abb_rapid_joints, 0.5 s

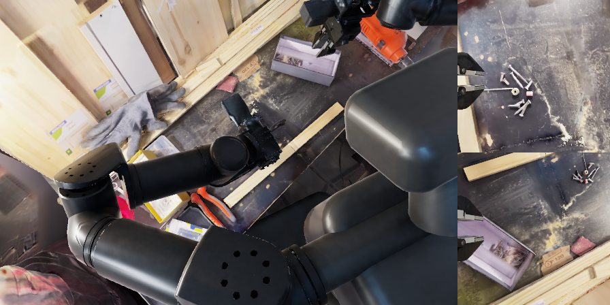R joints -55 -57 70 -119 -13 61 57, 415 -205 145, 4 26 -97, 99 -14 0, 20. L joints -62 42 -109 -126 136 -7 74, 250 77 57, 8 0 -100, 5 -100 0, 12. Camera 63 232 956, 24 -12 -96, -44 -90 0
T_ROB_R: MoveAbsJ [-55.0,-56.8,70.1,-118.6,-13.4,61.1,57.0], vmax, fine, tool0;
T_ROB_R: g_MoveTo 19.6;
T_ROB_L: MoveAbsJ [-62.0,42.4,-108.6,-125.6,136.2,-6.9,74.3], vmax, fine, tool0;
T_ROB_L: g_MoveTo 12.1;

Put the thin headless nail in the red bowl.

T_ROB_R: g_MoveTo 19.0;
T_ROB_L: MoveAbsJ [-60.3,38.8,-107.8,-121.4,140.5,-9.5,73.4], vmax, fine, tool0;
T_ROB_L: g_MoveTo 13.0;
